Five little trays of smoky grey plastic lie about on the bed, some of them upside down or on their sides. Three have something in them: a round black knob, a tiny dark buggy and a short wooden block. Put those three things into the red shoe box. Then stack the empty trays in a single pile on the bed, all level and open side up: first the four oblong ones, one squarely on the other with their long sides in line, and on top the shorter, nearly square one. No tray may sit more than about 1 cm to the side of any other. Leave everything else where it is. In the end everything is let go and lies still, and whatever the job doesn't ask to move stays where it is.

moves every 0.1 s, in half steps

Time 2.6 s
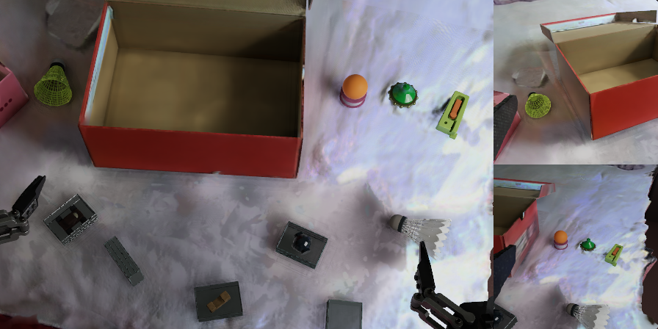C565 R559675311496526597600496505101e527652155 L429681337536530588593499463100e357649192

L519512489493504505494
L536524479485508512494
L568532463474514520482
L590544450465520525485
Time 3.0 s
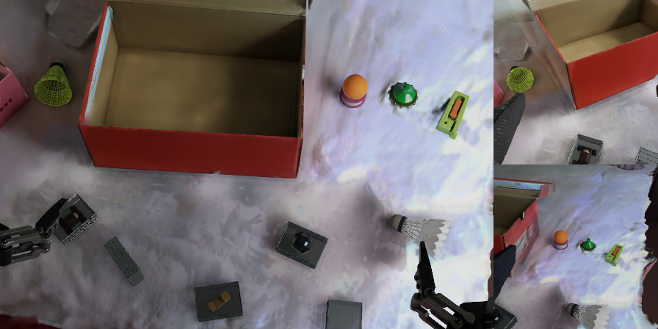C565 R559675311496526597600496505101e527652155 L437690330537549579590504456087e356651198

L606542446465524525477
L608544447463522527484
L610546447461522527476e388466888
L600576430453530544483e448440930
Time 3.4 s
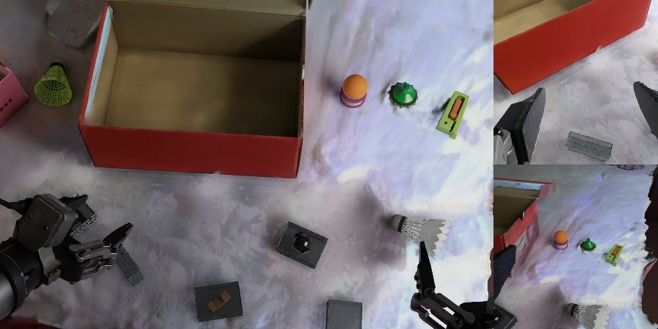C565 R559675311496526597600496505101e527652155 L460694322542567562584498445060e352657230

L593608411445536560476e535426921
L583620410443538570484e609418887
L574620418445540574477e659408838
L573610430449540573484e696396791
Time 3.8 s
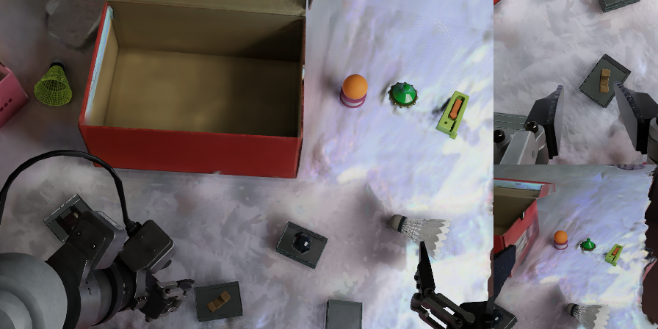C565 R559675311496526597600496505101e527652155 L480709305534590528573494432033e364651278

L555582456462534562485e680400720
L539554487478524545492e647410650
L517522520497510521500e571448567
L500508516501502506500
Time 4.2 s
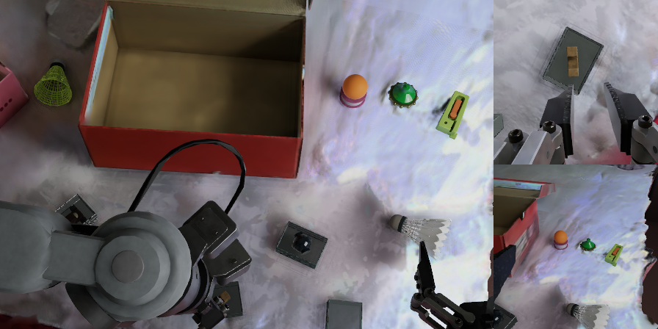C565 R559675311496526597600496505101e527652155 L487718301514598511563500423022e386639304

L498502502
hold
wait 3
L499516504
L499530510
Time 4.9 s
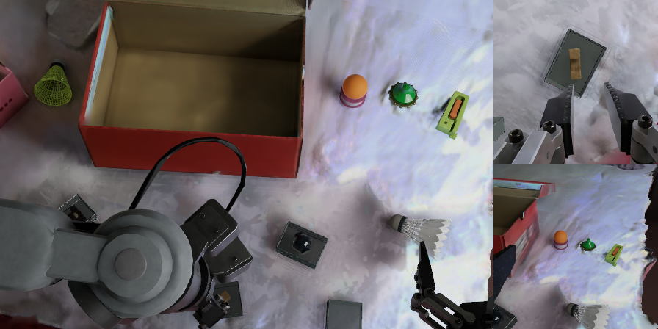C565 R559675311496526597600496505101e527652155 L488720302514598511563500422022e387638304

L496548513e506482513
L498556514e511476519
L495550521
L496542515
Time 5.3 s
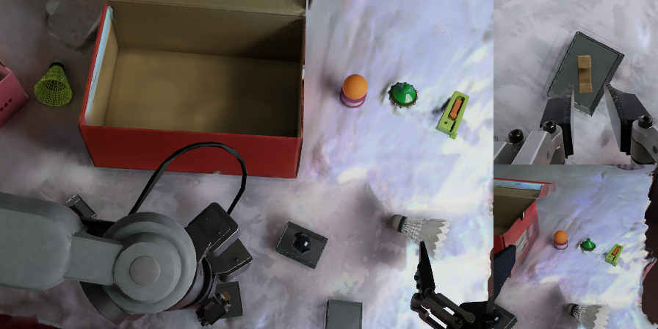C565 R559675311496526597600496505101e527652155 L488729305514598511563500423022e388636306

L501534506e516480516
L502532502e521470523
L499524508
L499524506
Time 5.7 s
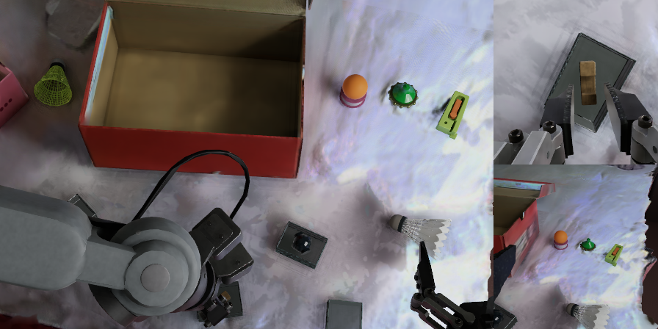C565 R559675311496526597600496505101e527652155 L488735306514598511563500423022e392633309

L500514502502502500485e518474518
L500508498500502500485e519462524
R485518506488506504494 L497500506502502502491
R467536510474510505494
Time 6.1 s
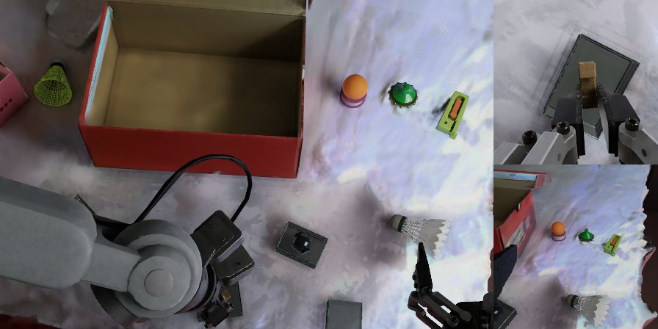C565 R558679311499533594600498501098e527652156 L488737306514598511563500422011e394628312

R434550523461514509483 L500478500e508466517
R419564529449520513486 L500456500e507450525
R400564537446520515479 L499426526502498498500
R401564541445520513486e768444648 L492414543502492498500
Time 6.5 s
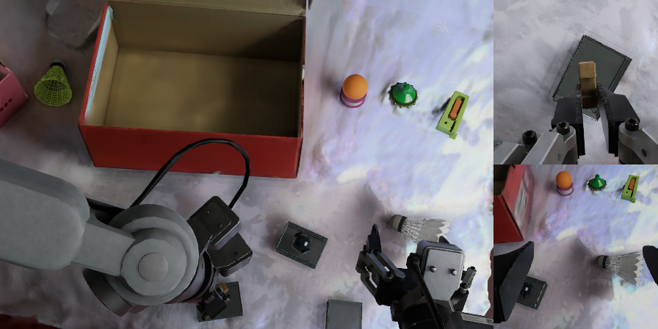C565 R545689318507559581599507486076e534657167 L487727308513599511565500424011e393620315

R396608524423522512479e755452721 L487408572506486497500
R380642508403526513485e691474790 L486408580506484497500e474426520
R385660497390528510479e598512814 L482412595504480497500e474420518
R390664488382528507486e518528822 L480414606506480497500
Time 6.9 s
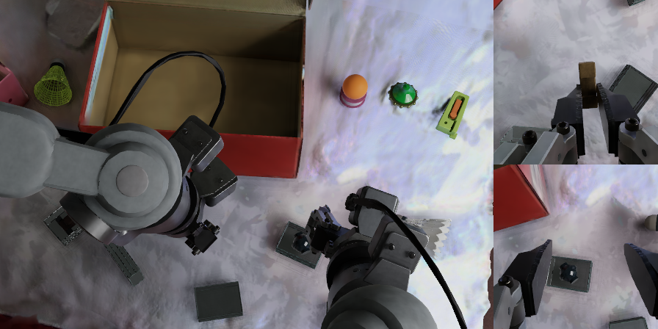C565 R529704325506582557594516468052e557656196 L483709324513598514574500432011e388607318

R406634488395520502486e527484801 L475428616506478497500
R417594497413512499492e538444771 L475438620506476497500
R466544502447504493500e540432684 L472454627506476497500
R512510513483502490500e531448585 L471464629506476497500e492458503
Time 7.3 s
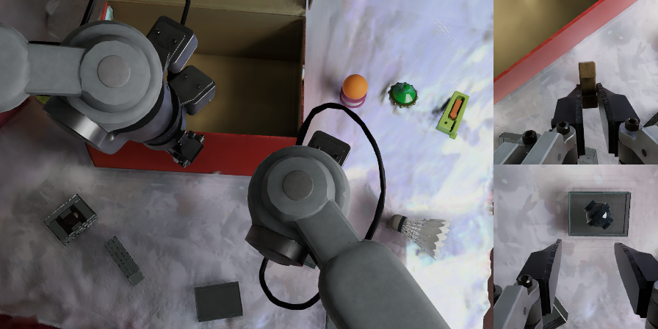C565 R515719325506598517591502458042e562651234 L478699347512597519583501445011e383600319

R515502504497502494500 L469484631506476497500e503466504
R504502497 L465496636506476499500
Re522470515 L466528624504476499500
Re529460520 L469548619506474497500
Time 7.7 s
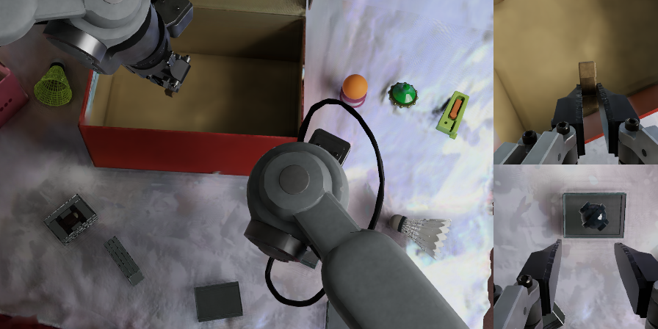C565 R516720325507598516590500457041e565647237 L473700373510596525591501459011e386598320

R506498503 L473582588504474497500
L476604566502474498500e548550500
Re525464519 L485610536500480500500e548550498
Re531452524 L484600528502486502500
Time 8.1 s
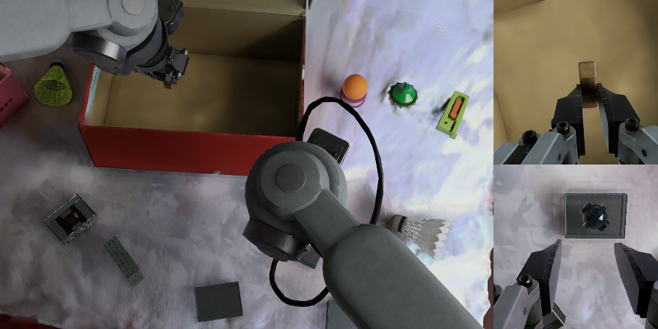C565 R516720325507598516591500457041e567643240 L470719386508596528596500473011e394607319

R508498503 L490580515502492500500
L491566507500494500500
Re520462517 L497548504
Re525454521 L498540502
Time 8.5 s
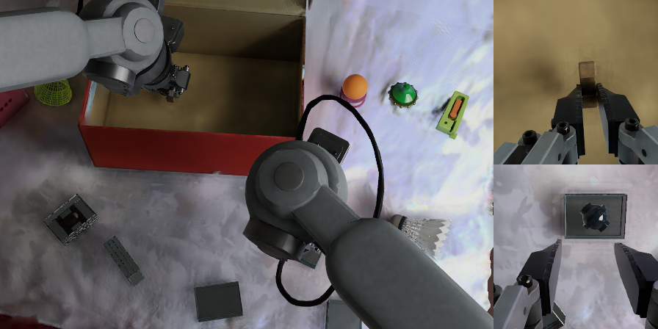C565 R516720325507598516591500457041e570639242 L469731387507595529597500476011e399614318

R508498501 L496522501
L496508501
hold
hold
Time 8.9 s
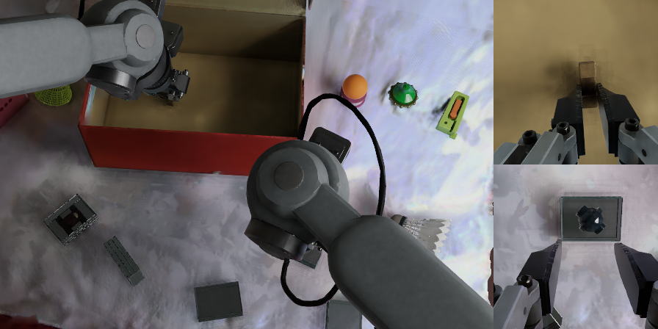C565 R517720325508598516590500457041e571636243 L468733387507596529597500477011e400616318

hold
hold
hold
hold
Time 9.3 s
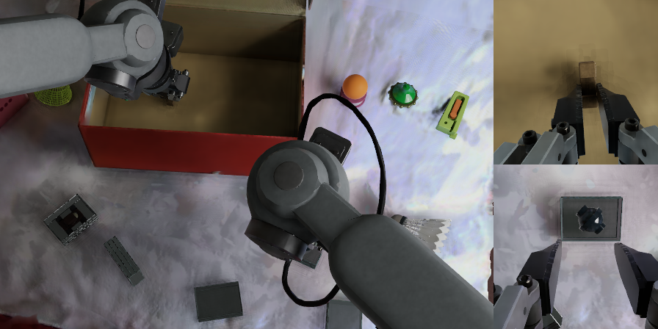C565 R517720325508598516590500457041e572636243 L468733387507595529597500477011e400616318

hold
R504512503 L500500500500500500516
R507524505 L500500500500500500516
R513540506 L500500500500500500512
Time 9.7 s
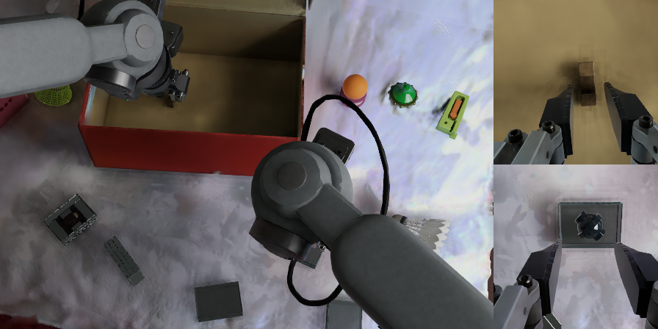C565 R518722326507598516590500457041e571636244 L468733387507595529597500477024e400615318

R509550505e497496508
R508548503e500494512 L500478500
R511538507 L500456500
R507530507 L494424489500504500500
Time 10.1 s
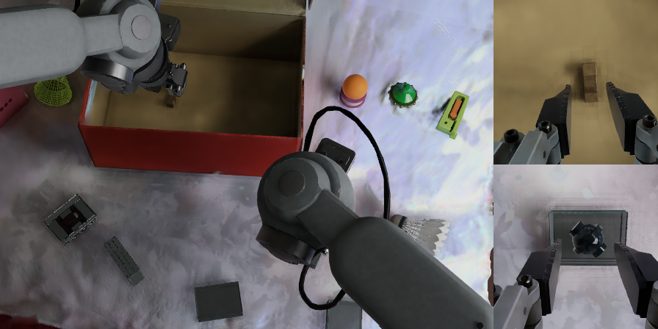C565 R519731327507598516590500457041e571636245 L467727387506596529597501477026e397612318

R503526504 L490406473498508500500
R500526500 L482394456496514501500
R500526500 L477390445496518501500
R500518498500498500480 L467394432496520501500
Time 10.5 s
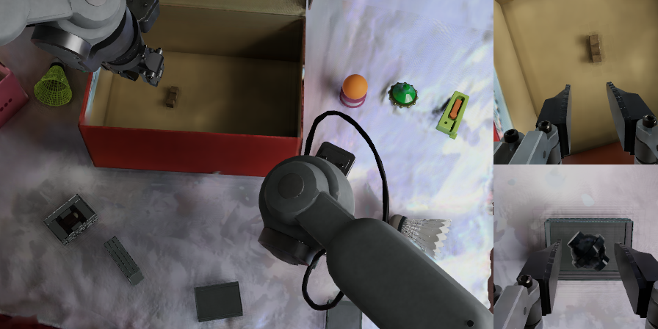C565 R520735328507598516590500457038e570637246 L461707378507596526595501468026e382599318

R499508496500498500480 L462400422496522501500
R499504496498498500486e503490508 L452426408496524501500e414430473
R499504496498500500493e503490510 L444448398496522501500e415438465
R502478498500500498493 L435498390494522503500
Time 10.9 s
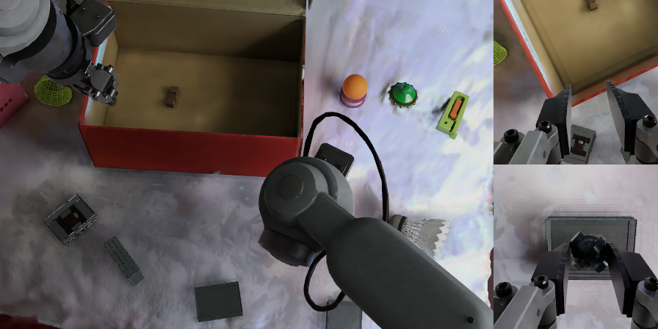C565 R520735328507598516591500458029e570635247 L450694361510597522589501454026e364588313

R502454500500500498493 L437532391494522503500
R490420519502496500490 L442568395492522503500
R485398536504492499490 L449584404492522503500
R475386558506488501490 L450596412492518503500e480512486
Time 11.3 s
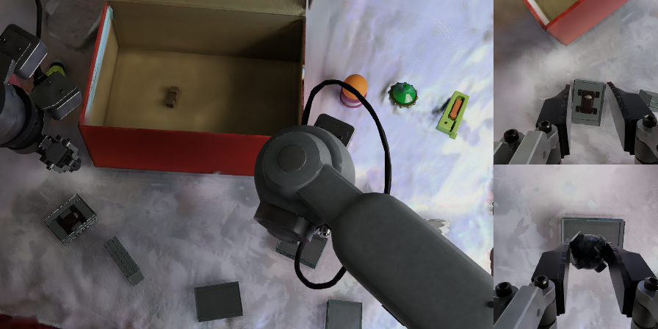C565 R518719331508598516592499461029e571630250 L439707343512598518581501441026e353590306

R473384568506486501490 L455596421492518503500e493508495
R463392586508484499490e487442570 L462574442495514505500
R458402596508482499490e476434582 L474552459494508503500
R456436611508482497490 L489526479
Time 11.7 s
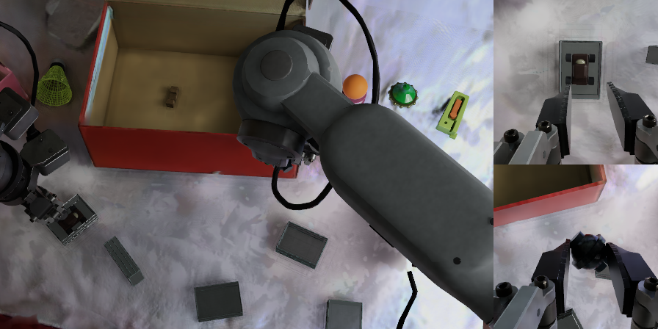C565 R510699348505597522596501473029e567621263 L433720334512598514575500434026e352592305

R456466623508484497490 L493510493e516480512
R455516615504484497490 Le520472515
R462550612504486497490e425480572
R472586590504488497490e427486562
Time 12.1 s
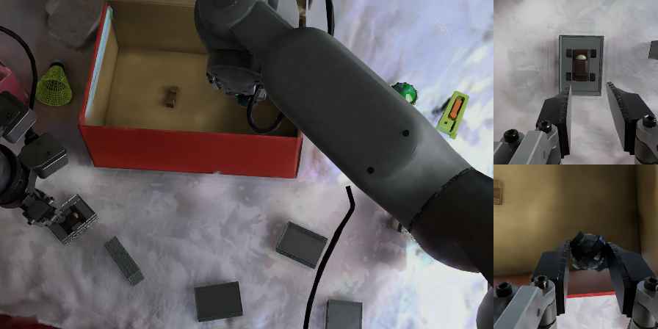C565 R498704372501596527599502486029e553619278 L432720333512598513575500434026e354589307

R487596582505488493490
R492598560501490494490 Le518476512
R490594544500492498490 Le522472515
R500580528500494498490e445504523
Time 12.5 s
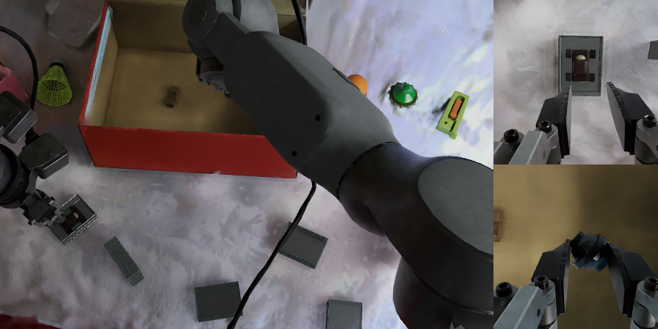C565 R493722384500596529600502494029e539622285 L432720333512598513575500434026e356586308

R506568517e454498520
R512548513
R511536509 Le520478512
R508522501 Le520478512
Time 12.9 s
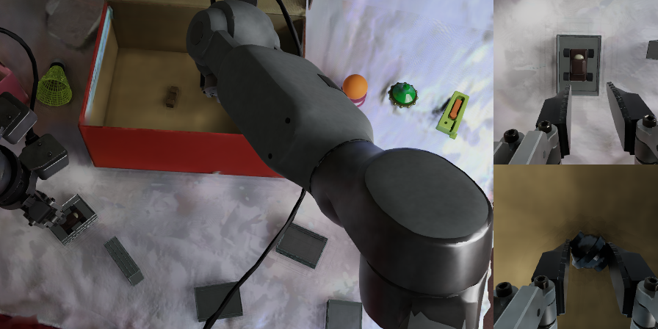C565 R494732385501596529600500495029e532623287 L432721333512598513575500434026e358585309

R502508502
R499498504
R499498504
hold
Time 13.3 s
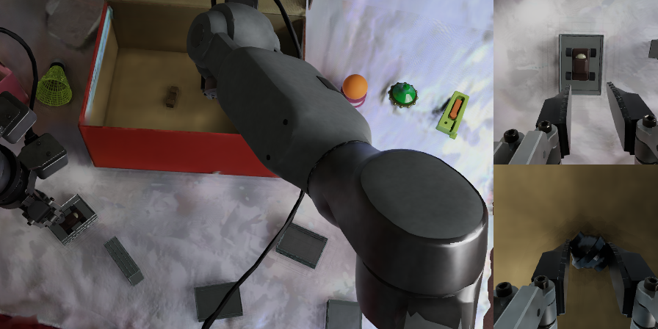C565 R494732385501596529600500495029e532624287 L432721333512598513575500434026e358584309

hold
hold
R500496502
hold
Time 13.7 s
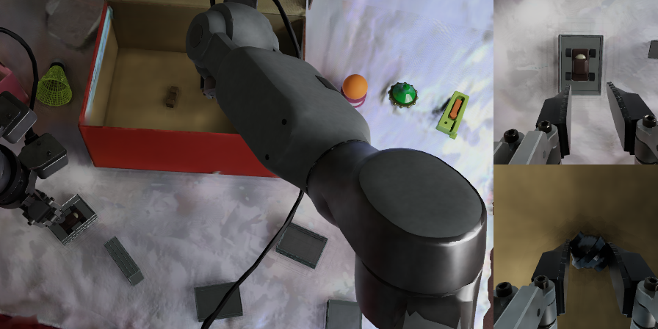C565 R494732385501596529600500495029e532623287 L432721333512598513575500434026e359584310

hold
hold
hold
R502500500502500500516 L503512504500502500500
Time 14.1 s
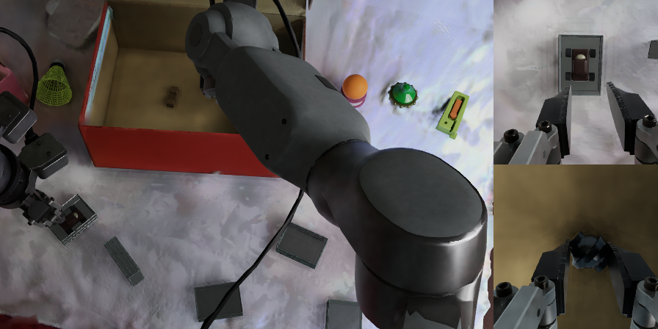C565 R494732386501596529600500495030e532623287 L433721333512598513575500434026e359584310

R502502500502500500516 L503524508500506500500
R502502498500500500512 L498540512500510502500
Re497484508 L496548515500510502500
R500480500e507470509 L495546511500508500500
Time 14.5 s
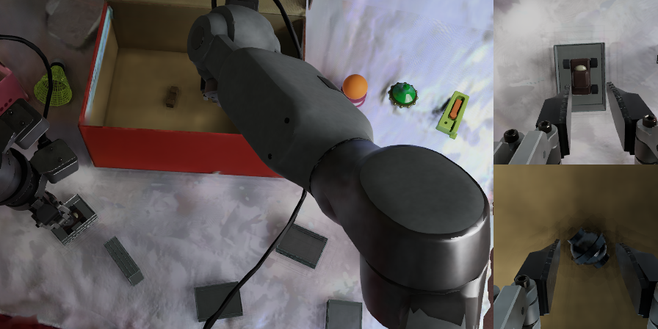C565 R495732385501596529600500494043e533621287 L434728335513598512570500429026e363587312

R503454504 L495540511500506500500
R502424488500502500500 L495532507e526508513
R506408469498506502500 L497528506e526506513
R506396455499508504510 L497524506
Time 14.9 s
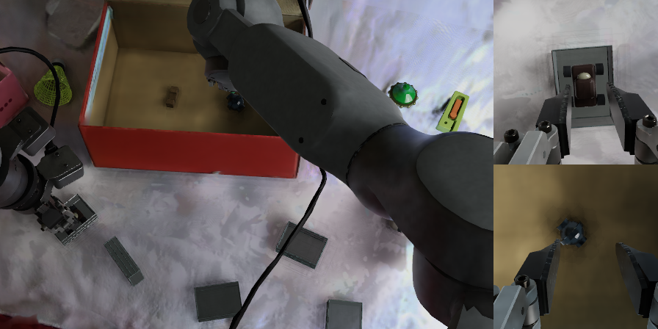C565 R498717381504596528600499490045e543614286 L434734336514598512569499427026e367589314

R506396441499510504510 L499522506
R512402424499512504513e579438469 L498514502500500502484
R515408413497512504509e576438464 L498506502500500502484
R527436398496512501512 L496502503500500500489
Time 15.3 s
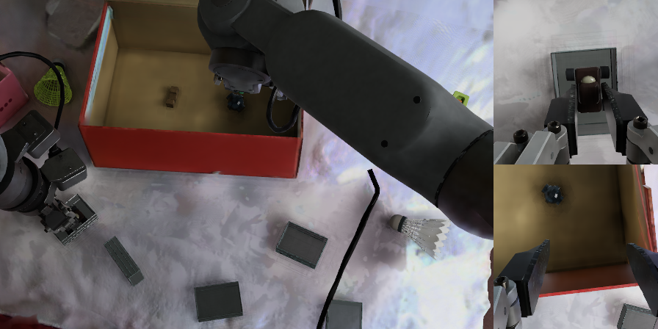C565 R504697366506596527598500480060e559604278 L434736336513598512568500427018e368590315

R529460385496514503508 L496502503500498500492
R528506375494512503510 L496478503500498500492
R528536379494514503506 L496454503502500502492
R527574381492514503507 L505416509504500497490
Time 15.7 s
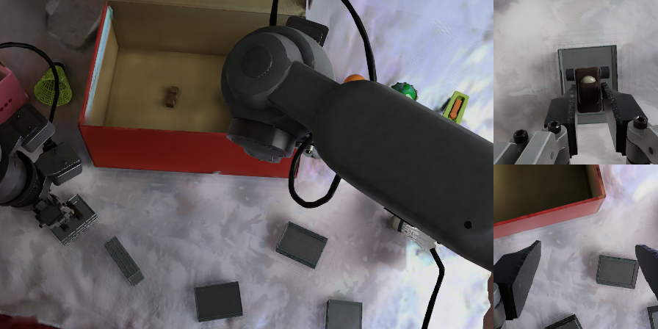C565 R512698345508597525595500469071e572604266 L433730336513598512569500427018e366586313

R526592392492514503505 L511394511503500496490
R521600402492514503505e522548451 L520378526507498493490
R519600411492514503500e514552456 L528370533511498491490
R511580430492510503500 L544384557513498488490
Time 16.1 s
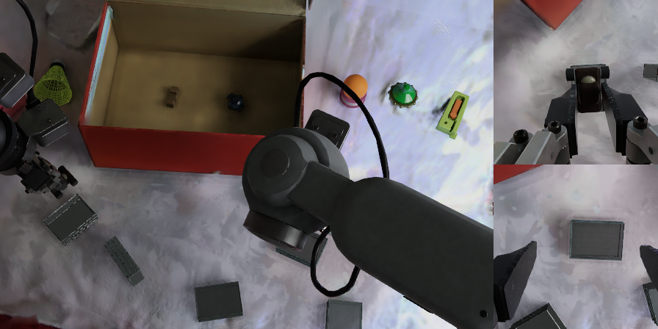C565 R517716329509597521592500460076e577612256 L437707342517597517570501429018e359574309

R507558449494506503500 L560402575512498486490
R503530473 L571438598513498488490e541472519
R499516480 L577468613513498490490e565490534
R497506490 L576502617511498491490
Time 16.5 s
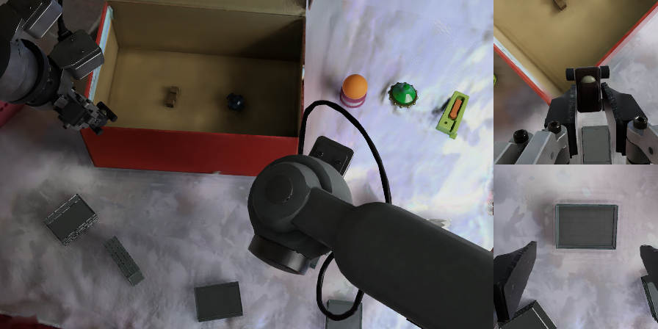C565 R518721325509597520591500459076e577614254 L452696360525594525570500429018e367571312

R497506490 L574524615511496491490
R497506490 L569550608511496491490
R497506490 L568564602511496491490
R497504490 L556580591509496493490
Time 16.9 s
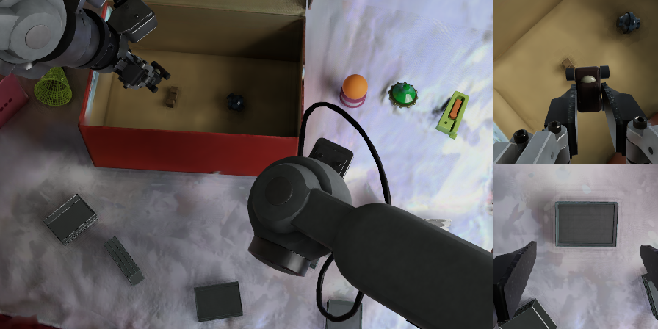C565 R518721325509598520591500458076e577614254 L467706381531589532572500430018e383582319

R499502494 L551586584509496491490
L539582569507496493490
L530578561505496495490
L522564546505498495490e538582495
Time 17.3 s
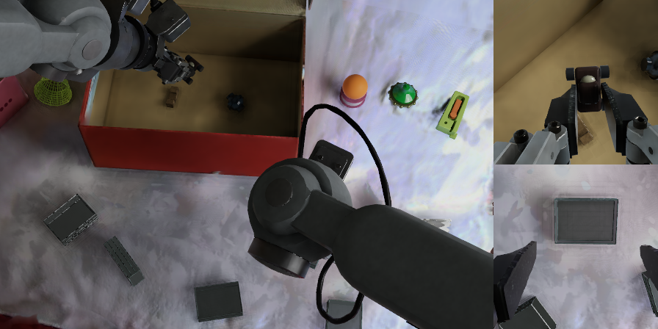C565 R518721324509598519591500458076e577614254 L476722394535586537572500431018e396598321

L510558531e523574491
L504550514
L503540506
L499522504
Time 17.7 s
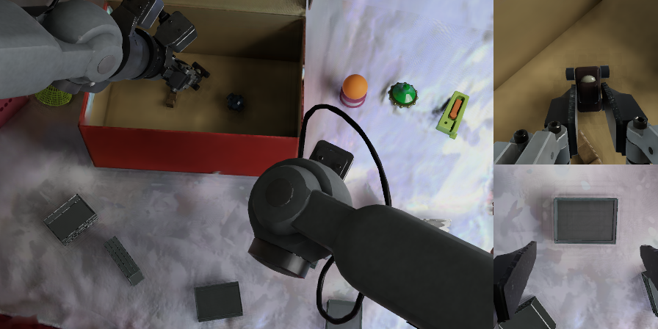C565 R518721324509598519591500458076e577614254 L477731396536586538573500431018e400608320

L497508504
hold
hold
hold
hold
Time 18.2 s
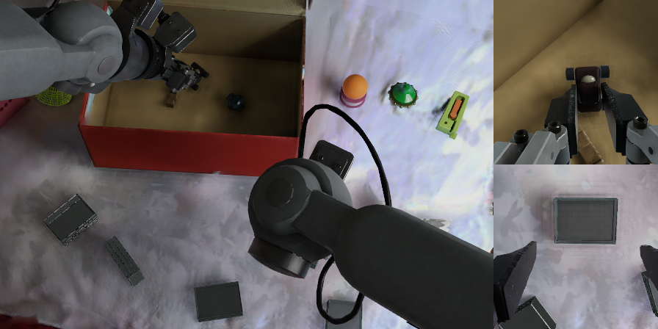C565 R518721324509598519591500458076e577614254 L477732397535586538573500431018e400609320

R501512504 L500500500500500500522
R503526508 L500500500500500500522
R505542509 L500500500500500500517
R505550507 L500500500500500500505
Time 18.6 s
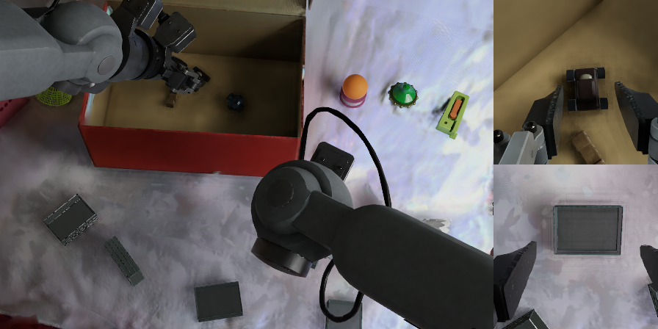C565 R519727326508598520591501458076e576616255 L477732397535586538573500431038e399608320

R505548505 L500478500
R505542505 L500458498
R504534503 L494426483e440458504
R502528502 L489410461502502498500e415448499
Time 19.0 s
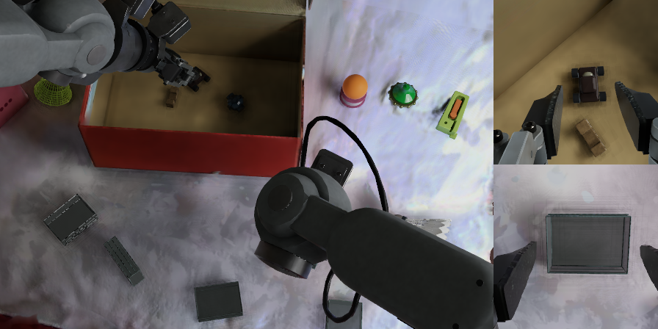C565 R520734328508598520591501458076e574619256 L475722395534586539573501432039e392603320

R502526502e490522499 L489404433503504494510
R500524502e490522499 L485408415503506494510
R498516500498500500477 L479418398501508494513
R496508501500500498477 L476424392501508496508
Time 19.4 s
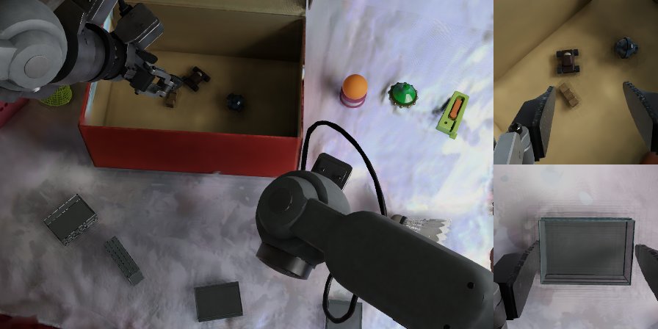C565 R520737328509598519591500458066e573621256 L469705379538583540571501430052e372592316

R498502500500500500484 L470442381501508496512e399482457
R497504496500498500492 L467456375503508494508e398500447
R497480496498498500492 L465480369501506494511
R497458496498498500492 L466494367501506494508
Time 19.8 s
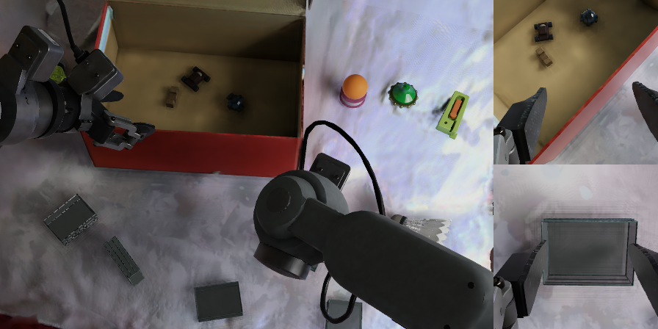C565 R520735327509598518591500458062e573621256 L462697356543580541568501427064e354590306

R471442482502482500490 L462520368501506496510
R442442457502466500490 L460538368499506496506e439538448
R416460430500452500490e512496482 L461556372499506496506e447548448
R409472423500446500490e506506485 L462562382499504496500
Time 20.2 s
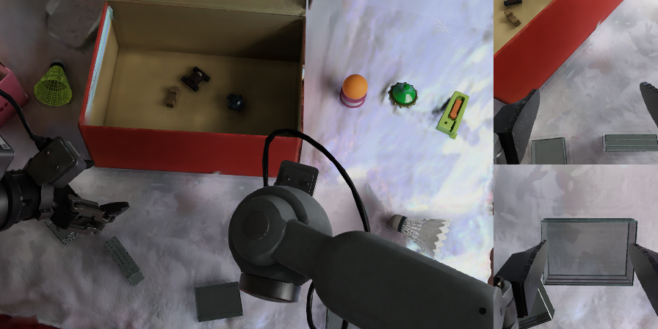C565 R508725318505598521599499483062e576618254 L454704333547577542565502424073e343596297

R404486412498446502490 L463572388498506498505
R406490414498444502490 L464574396500504498500
R427494433498458502490 L470560423e484538474
R448494456500472500490 L476546441496502501500e487530478
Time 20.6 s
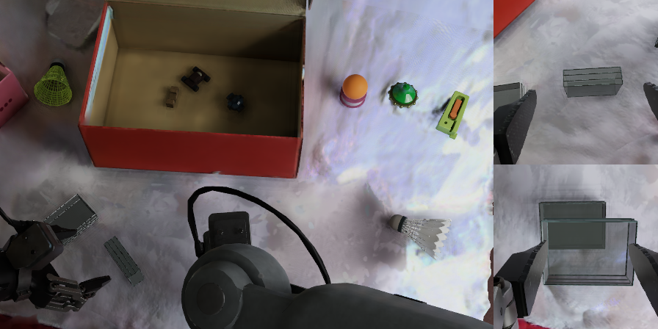C565 R492724303497598521599500516062e575618254 L448716316550576541563501422077e340603292

R475496481502486500490 L489518477
R491498493 L493508493
hold
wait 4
R499510510 L505514505
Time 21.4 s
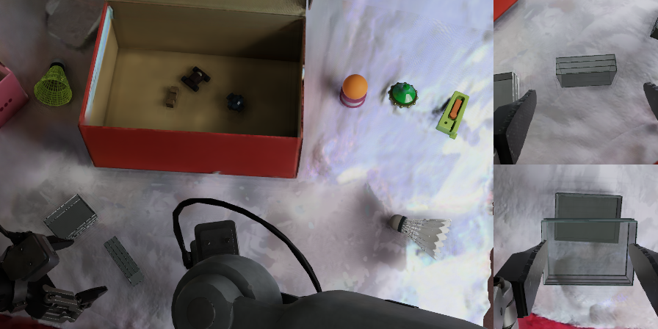C565 R490723302496598521598500520062e575619255 L447719314550576541563501422077e339605292

R497520521 L511528509
R497530525 L518540514
R497532525 L520546517
R500528514 L518540518
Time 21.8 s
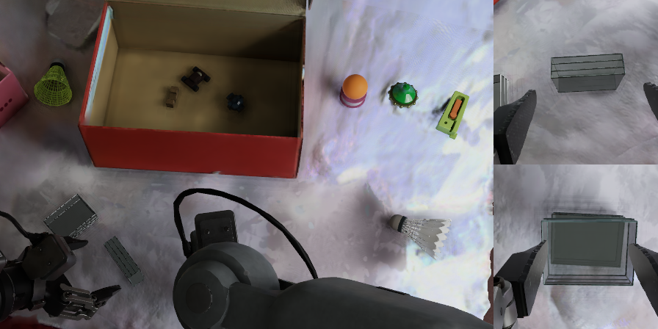C565 R489728307496598521598500520062e573621257 L451726316550576541563501422077e345610295

R501522506 L518532514500502500500
R500518500e495494511 L518524514
R498516500e496492513 L516522514e512522502
R501508504502498500516 L516518512e510520501
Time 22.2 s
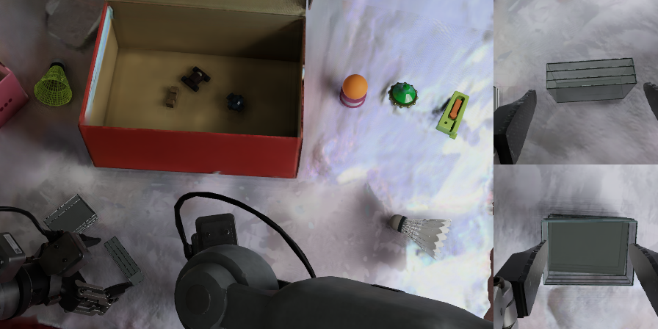C565 R489732307496598521598500521063e571621259 L453732319550576540562501422077e348614297

R501502504502500502516 L513518510
R500500502500500500512 L511510507500500500476
L504502503500500500476
R498476502 L504498499500500498483
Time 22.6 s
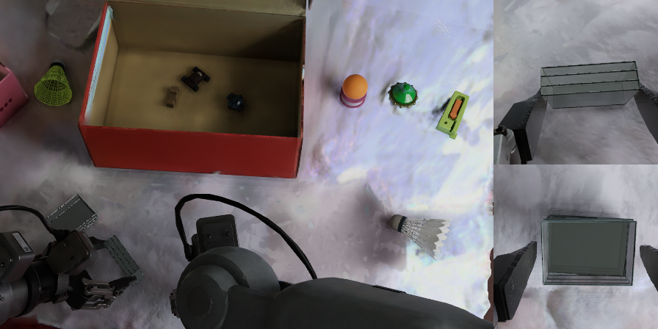C565 R489732307496598521598500521076e573619257 L455733320550576540562501422062e350615298

R500454502500500502500e512470502 L502500500500500500492
R494420503511492525500 L502482500500500500492
R492400497520486544500 L502462502500500500492
R498398486523484551494 L514432496513510494490
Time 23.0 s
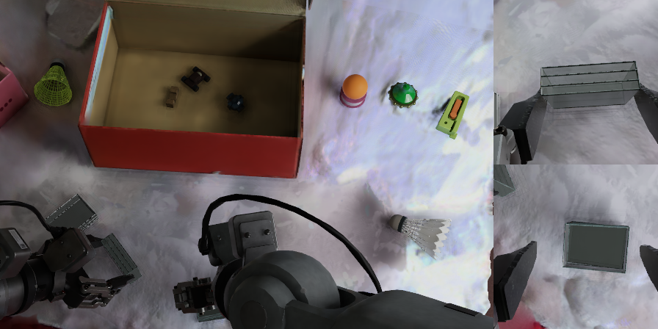C565 R488715307472591529594519529075e583610244 L455728320551575541561502421062e348613297

R488400487524480557494 L525412489527520488490
R496410488524482557491 L531416472534526485490
R499416490524484557494 L534420469542532482490e472498473
R502426488521484556493 L532430466542534484490e476506473
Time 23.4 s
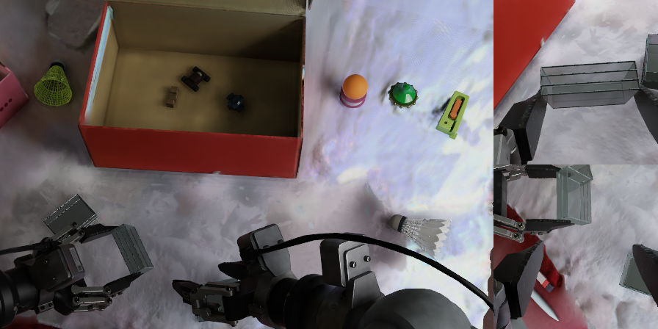C565 R484694304431562536571550549066e591602221 L462710316569555548544521413061e343611293

R507432491523484555495 L528438468542530484490
R509454495517488540495e499516480 L533438472544532482490
R512478496509492525500e497520490 L529446472542532484490
R504484501506496513500 L525450477543530486490
